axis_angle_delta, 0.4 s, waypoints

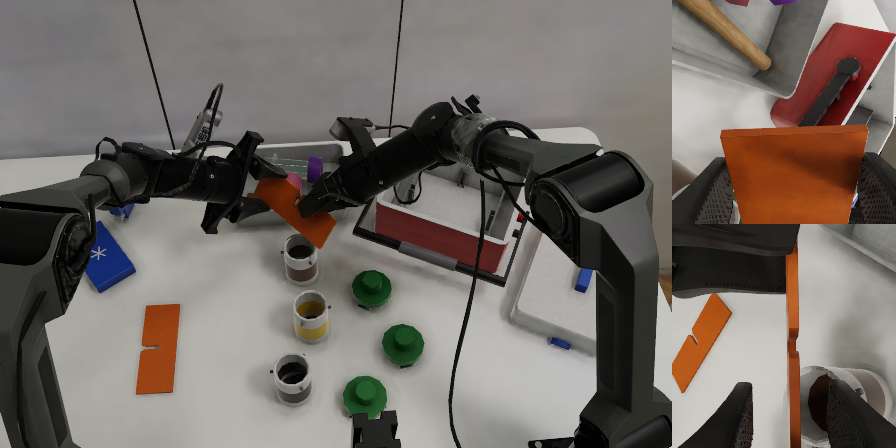R 385 4 143, 5 76 -65, 52 -58 -63, 30. L 430 67 136, 31 -72 -62, 37 -51 78, 52. Camera -211 34 919, 58 -6 -81, -10 -99 0

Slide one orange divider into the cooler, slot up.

right position: 0.0 0.0 0.0; rotation: -0.47 -0.48 -0.73 0.1; gripper: 0.0
left position: 0.0 0.0 0.0; gripper: 1.1
